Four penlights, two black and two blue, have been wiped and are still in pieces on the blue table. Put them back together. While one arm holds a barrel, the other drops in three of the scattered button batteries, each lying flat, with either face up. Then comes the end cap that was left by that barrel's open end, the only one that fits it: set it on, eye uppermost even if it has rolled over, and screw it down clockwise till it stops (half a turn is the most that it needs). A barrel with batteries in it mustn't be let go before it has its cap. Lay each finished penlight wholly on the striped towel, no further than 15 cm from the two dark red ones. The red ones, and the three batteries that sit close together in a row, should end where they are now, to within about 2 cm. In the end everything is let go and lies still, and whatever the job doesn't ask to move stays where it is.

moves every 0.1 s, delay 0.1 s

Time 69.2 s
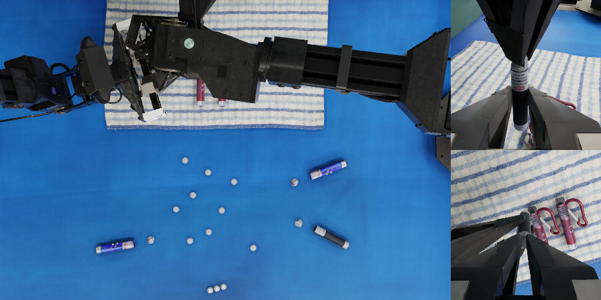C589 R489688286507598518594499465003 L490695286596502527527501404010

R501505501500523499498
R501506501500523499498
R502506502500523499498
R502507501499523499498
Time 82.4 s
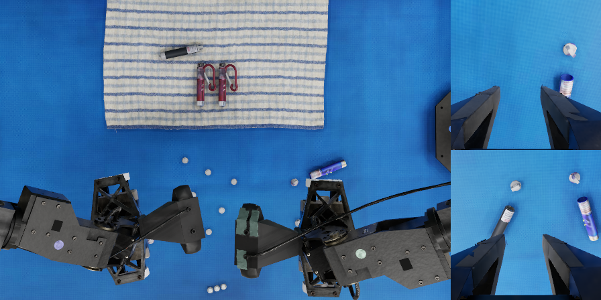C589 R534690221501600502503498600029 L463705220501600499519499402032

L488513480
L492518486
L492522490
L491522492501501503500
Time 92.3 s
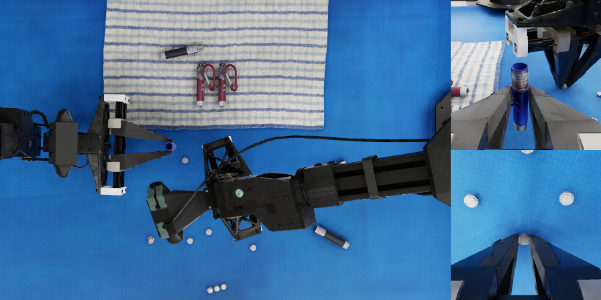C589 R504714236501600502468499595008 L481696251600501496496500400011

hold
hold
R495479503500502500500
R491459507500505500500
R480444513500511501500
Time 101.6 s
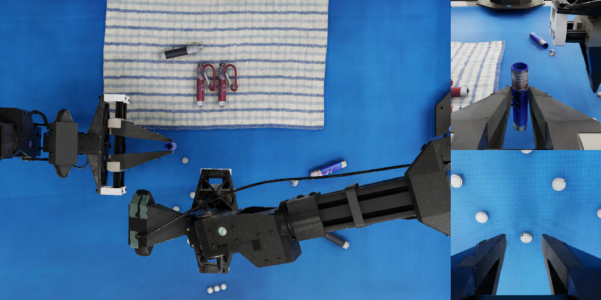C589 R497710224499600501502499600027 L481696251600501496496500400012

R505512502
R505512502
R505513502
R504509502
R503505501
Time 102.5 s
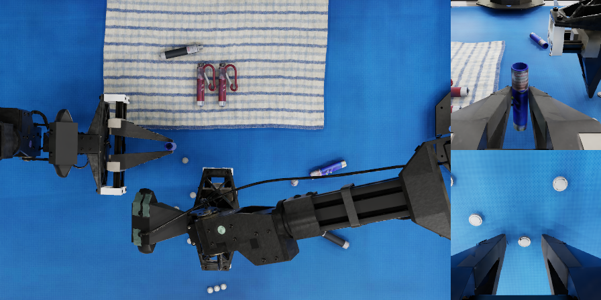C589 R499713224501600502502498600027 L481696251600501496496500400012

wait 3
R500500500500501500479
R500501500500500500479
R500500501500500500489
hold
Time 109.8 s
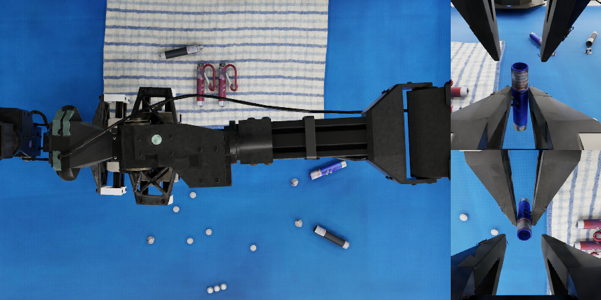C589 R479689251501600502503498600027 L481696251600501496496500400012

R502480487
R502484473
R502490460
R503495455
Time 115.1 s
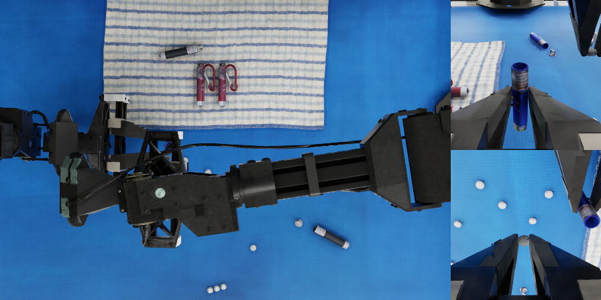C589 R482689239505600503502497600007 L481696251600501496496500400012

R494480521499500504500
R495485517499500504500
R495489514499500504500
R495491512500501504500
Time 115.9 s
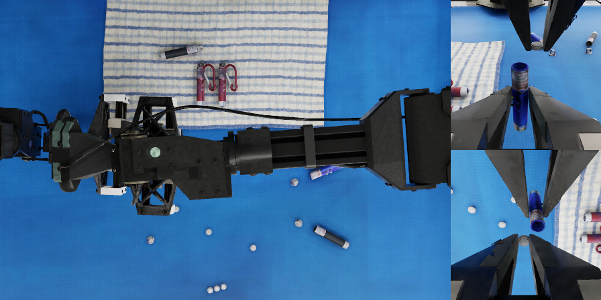C589 R480687248504600502502498600007 L481696251600501496496500400012

R497497510
R498495507
R498495505
R498495504
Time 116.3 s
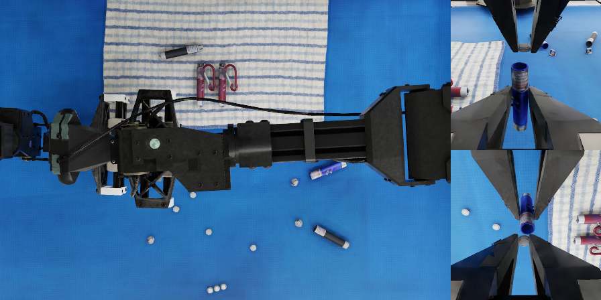C589 R479687250503600502502498600007 L481696251600501496496500400012

R498495503
R498496503
R499496503
R498495502
R499496501
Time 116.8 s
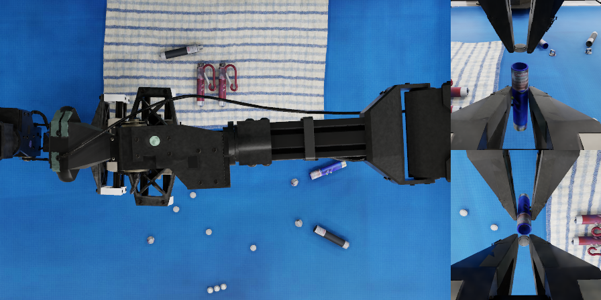C589 R479687251503600502502498600007 L481696251600501496496500400012

R499496500
R500497499
R499496499
R500497499
R499497499
R499497500
R500497500
R500498500
hold
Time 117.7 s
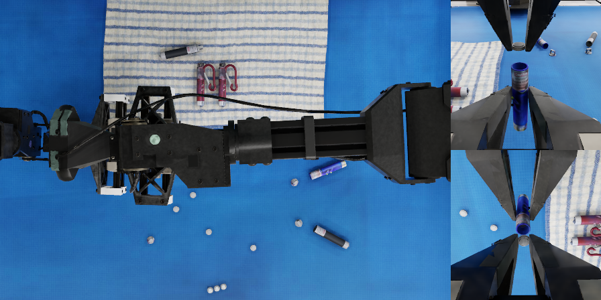C589 R479687251502600502502498600007 L481696251600501496496500400012

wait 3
R500503500
R500506499
R500509498
R501511499
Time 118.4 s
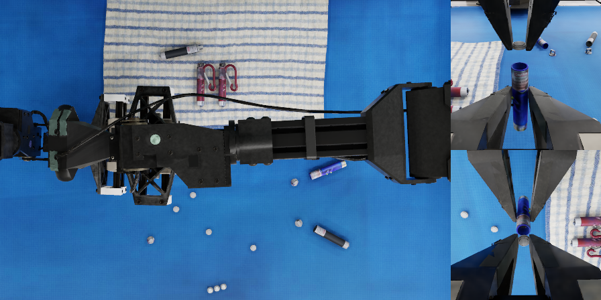C589 R478687251501600502502498600007 L481696251600501496496500400012

R502511498
R503508498
R503508498
R504508498
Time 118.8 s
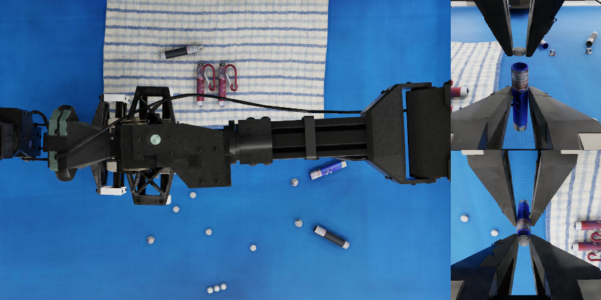C589 R478688251500600502502498600007 L481696251600501496496500400012

R504508498
R503507498
R503505499
R502504500
R502504500
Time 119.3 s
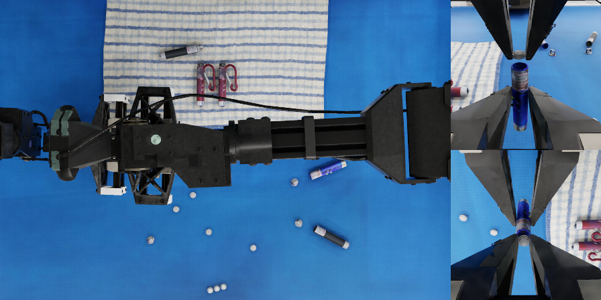C589 R478689251501600502502498600007 L481696251600501496496500400012

hold
R500502500
hold
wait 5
R499501500500500500521
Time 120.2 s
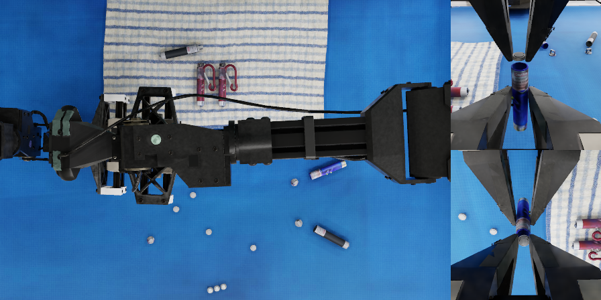C589 R479689251502600502502498600007 L481696251600501496496500400012

R500501500500500500521
R500501500500500500514
hold
R498491495500497501500
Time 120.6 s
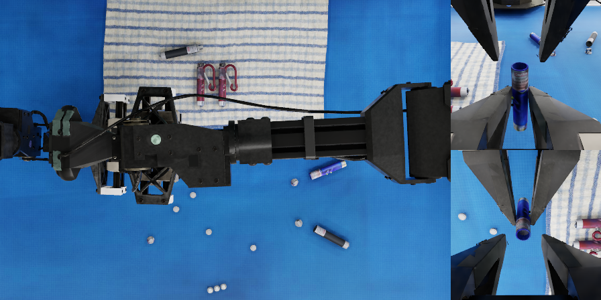C589 R479689251502600502502498600028 L481696251600501496496500400012

R497480490500495501500
R494483477501487502500 L500496508500497500490
R491491465501481503500 L500494515500495501490
R490500459502477504500 L500494514500496500490
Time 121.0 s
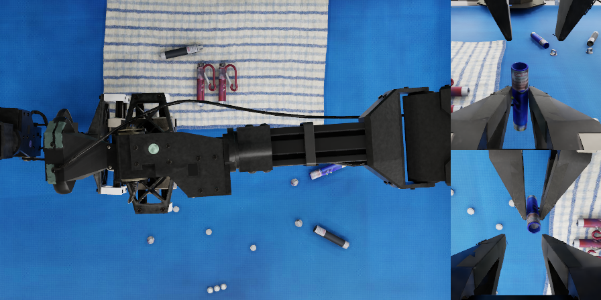C589 R478685247500600502494498600028 L481696252600501497497500400012

R490504457502476504500 L500495510
R489510461502477504500 L499498504
R489514464502477504500 L499499501
R489519467503478504500 L499498501
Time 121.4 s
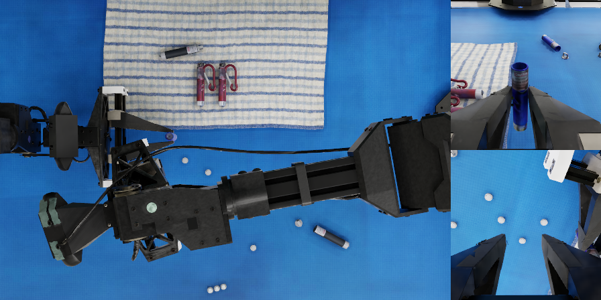C589 R475687233496600503466496594028 L481695255600501500500500400012

R490522467502477504500 L499498501
R490523467502477505500 L499498501
R490523467502477505500 L499498501
R491524468502478504500
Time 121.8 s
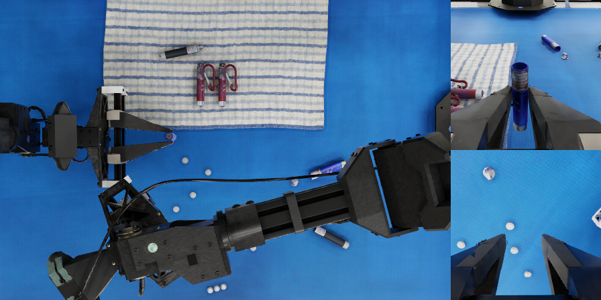C589 R472695222491600503442492581028 L481695255600501500500500400012

R493522470502480503500
R493514479501485503500
R495514487501491503500
R496514494500496502500
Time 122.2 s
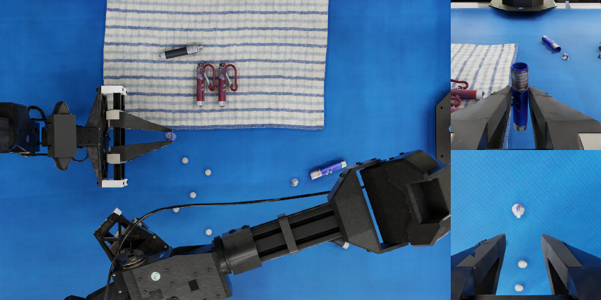C589 R470703212487599503426489566028 L481695255600501500500500400012

R498515497
R500516498500498500500
R501513499
R502511498
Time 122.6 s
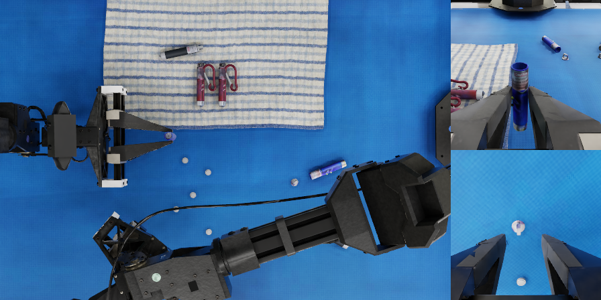C589 R469707211485599502425487565028 L481695255600501500500500400012

R502511499
R502511499
R503512499
R502510499
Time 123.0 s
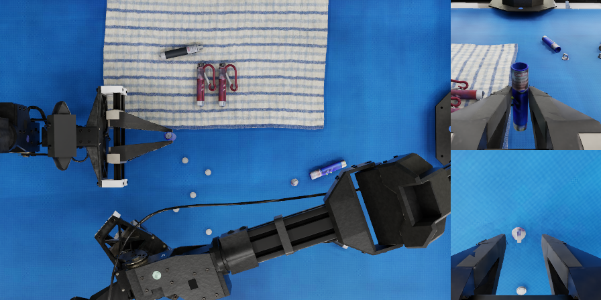C589 R469710211485599502425487564028 L481695255600501500500500400012

R503507498
R503504499
R503503498
R502501498
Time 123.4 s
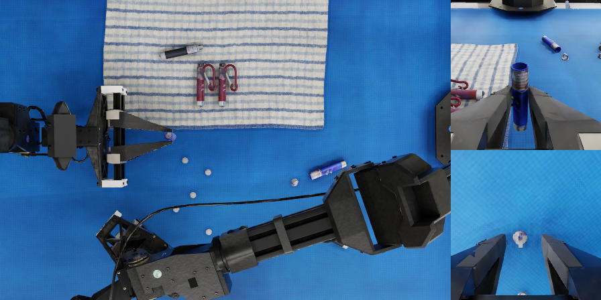C589 R469712211485599502424487564028 L481695255600501500500500400012

R502502499
R503502499
hold
hold
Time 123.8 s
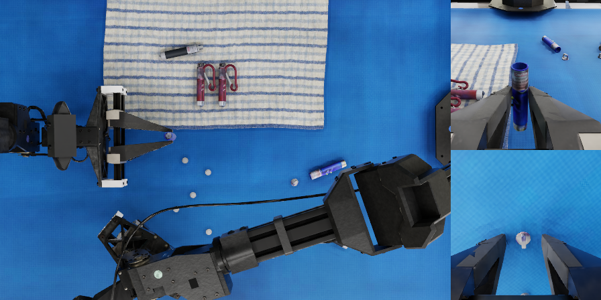C589 R469712211485599502424488564028 L481695255600501500500500400012

R499498500
R499498500
R499498499
R499498500
hold
R499498500
R499498500
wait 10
R500500500500500500472
R500499500500500500472
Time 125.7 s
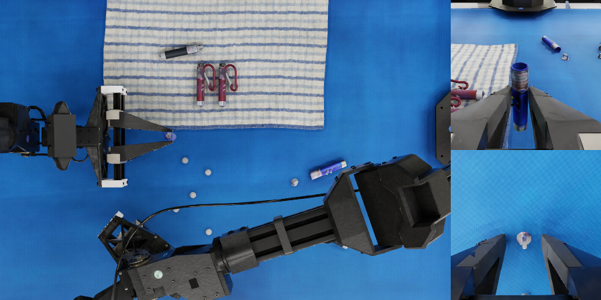C589 R469712211486599502424488564022 L481695255600501500500500400012

R500499500500500500485
hold
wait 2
R501479506500501500499
R502458512500503499499
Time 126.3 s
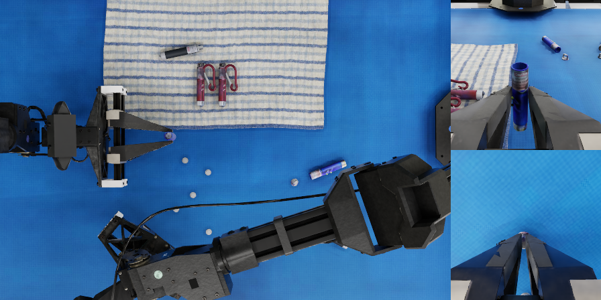C589 R470712211486599502424488564001 L481695255600501500500500400012

R504446527498507499499
R505443541496512500499
R506449555496515500499
R509457560496516498499
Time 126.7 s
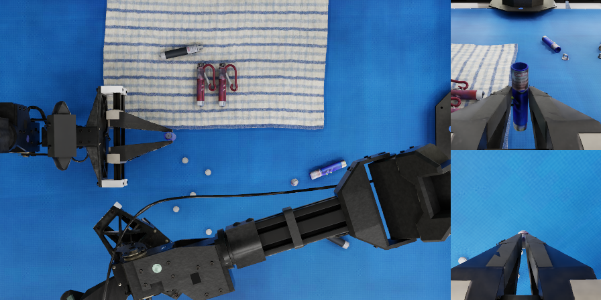C589 R471697218488599501428491569001 L481695255600501500500500400012

R511460558496516497499
R513461554496515497499
R512471547496512497499
R511481540497510498499
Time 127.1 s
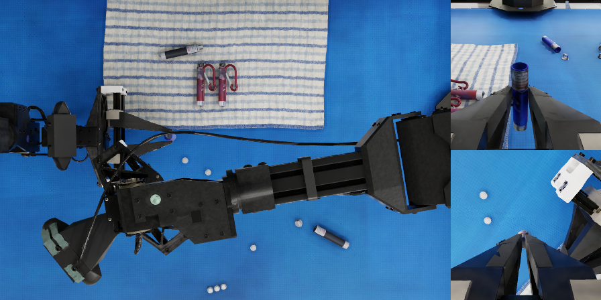C589 R473683236490599498441496581001 L481695255600501500500500400012

R510490533498508498499
R508494524499505499499
R507499519499503499499
R506503517
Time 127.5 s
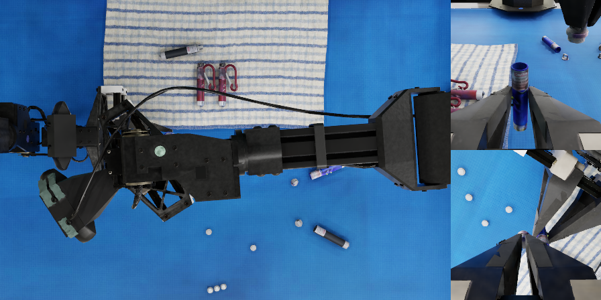C589 R475680246491600497447498585001 L481695255600501500500500400012

R504504515
R504504513
R504502513
R504504512
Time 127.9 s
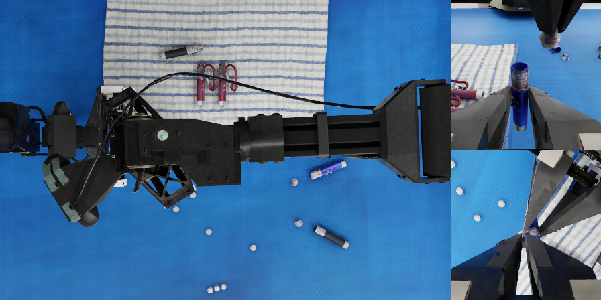C589 R476681250492600497448499585001 L481695255600501500500500400012

R504503512
R504504511
R504502509
R504501505
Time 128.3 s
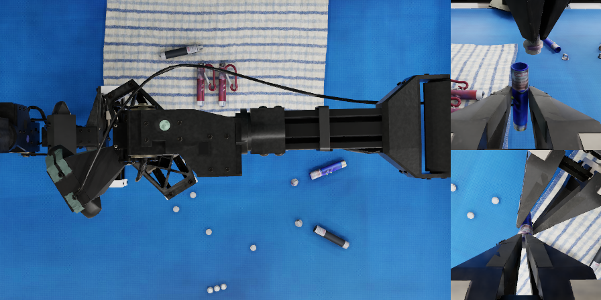C589 R476683252492600497448499585001 L481695255600501500500500400012

R503500505
R503499505
R503500505
R503500504
R502500504
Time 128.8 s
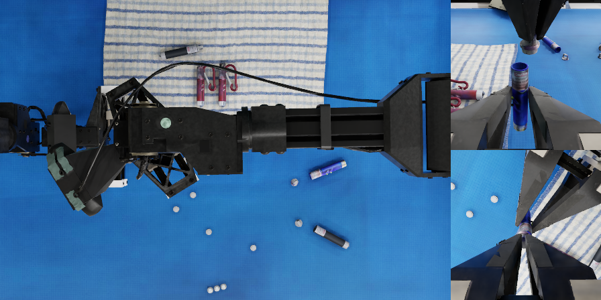C589 R477683253492600497448499585001 L481695255600501500500500400012

R501499502
hold
hold
hold
